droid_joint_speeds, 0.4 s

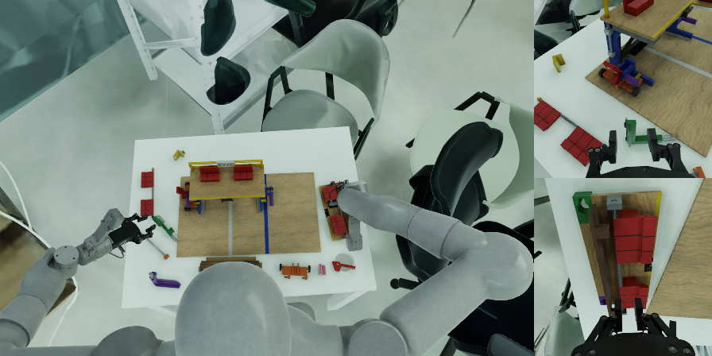R joints 99 60 -128 -104 -52 -30 39, 431 -291 87, 30 -1 -95, -11 99 -5, 15. L joints -41 79 83 -84 -62 -19 -34, 407 318 94, 54 -67 -51, -78 -62 0, 37. Camera 18 -35 1278, 40 -2 -92, -7 -100 -1

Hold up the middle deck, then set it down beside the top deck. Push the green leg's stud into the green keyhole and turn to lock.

[-0.02, 0.03, -0.02, 0.09, -0.07, -0.11, -0.11, 0.80, 0.00, 0.00, 0.00, 0.00, 0.00, 0.00, 0.00, 0.48]
